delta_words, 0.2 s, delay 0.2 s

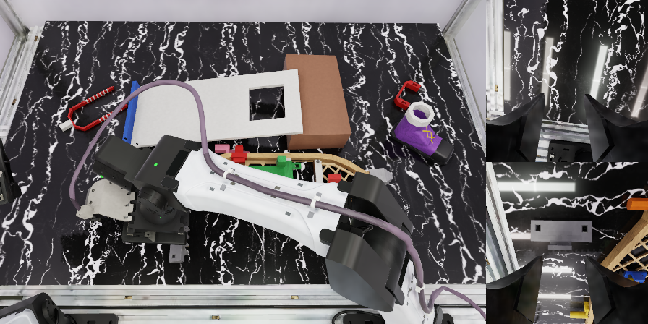R -117 641 188, -28 96 -3, -3 2 100, 48. L -402 568 228, -9 85 52, 99 1 15, 43. Camera 724, 1 89 45, 100 -1 0

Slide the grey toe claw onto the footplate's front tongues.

R right 10 down 2 near 3 tipaway 1 cw 2 tipright 3 open 1 L right 0 open 1
